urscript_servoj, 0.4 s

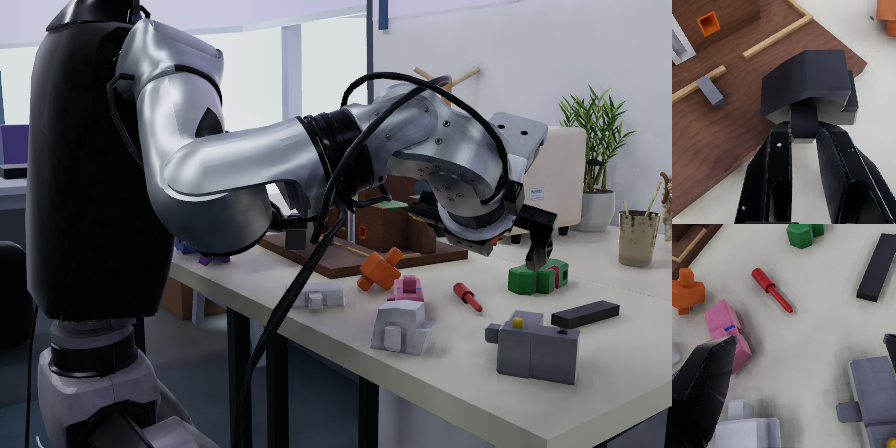R joints 11 -58 -41 -8 35 47 62, 236 -300 98, 69 49 -53, 44 -87 -23, 82. L joints -1 43 -1 -53 -44 66 -8, 231 82 57, 58 -55 -60, -69 -72 0, 14. Camera -232 -733 236, 55 81 -19, 83 -56 0
servoj([0.1879, -1.0093, -0.7128, -0.1321, 0.6055, 0.8208, 1.0738]) # right
rq_move(0) # right
servoj([-0.0226, 0.7574, -0.0245, -0.9183, -0.7695, 1.1460, -0.1408]) # left
rq_move(212) # left

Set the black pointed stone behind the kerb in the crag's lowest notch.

servoj([-0.1521, 0.5135, 0.1324, -0.8745, -0.9263, 1.4301, 0.2270]) # left
rq_move(254) # left
